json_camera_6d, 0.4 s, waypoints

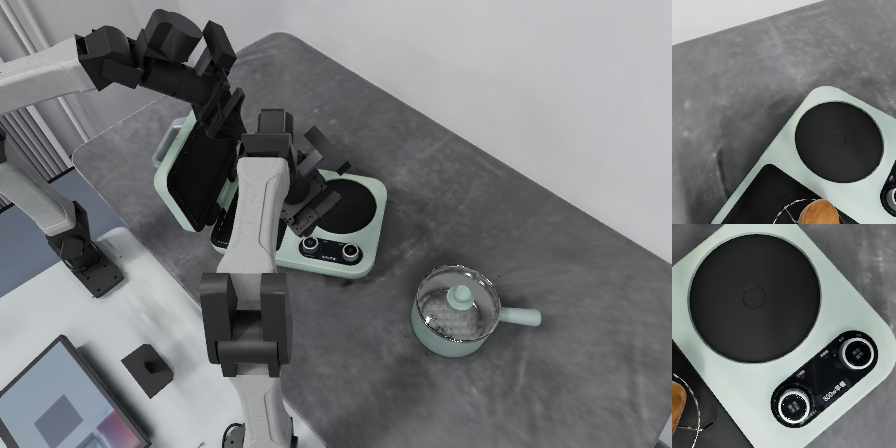R -76 -9 899, 31 24 92, 60 70 -38, 73. L -187 -187 896, 70 14 70, 37 76 -53, 70. Camera 918, 0 -56 -83
{"right": {"position": [-0.076, -0.009, 0.899], "rotation": [0.739, -0.669, -0.077, 0.598, 0.705, -0.383], "gripper": 0.073}, "left": {"position": [-0.187, -0.187, 0.896], "rotation": [0.603, -0.632, -0.487, 0.374, 0.763, -0.528], "gripper": 0.070}}

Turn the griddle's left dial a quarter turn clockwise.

{"right": {"position": [-0.074, -0.015, 0.886], "rotation": [0.739, -0.664, -0.116, 0.589, 0.720, -0.367], "gripper": 0.074}, "left": {"position": [-0.187, -0.187, 0.896], "rotation": [0.602, -0.632, -0.487, 0.374, 0.763, -0.528], "gripper": 0.070}}
